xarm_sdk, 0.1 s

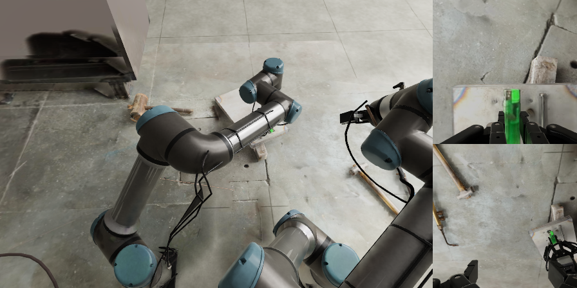R 368 -368 438, 48 -2 -88, 1 100 -2, 88. L 599 -169 115, -12 -6 -99, -43 90 0, 22. Camera -110 43 1075, 53 2 -84, 0 -100 -2
right.set_servo_cartesian([368.2, -368.4, 438.1, -178.9, 28.9, 180.0])
right.set_gripper_position(850)
left.set_servo_cartesian([599.4, -169.4, 114.7, 179.9, -7.9, -154.6])
left.set_gripper_position(211)

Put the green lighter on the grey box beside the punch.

left.set_servo_cartesian([645.9, -181.5, 92.8, 179.9, -7.8, -153.6])
left.set_gripper_position(0)
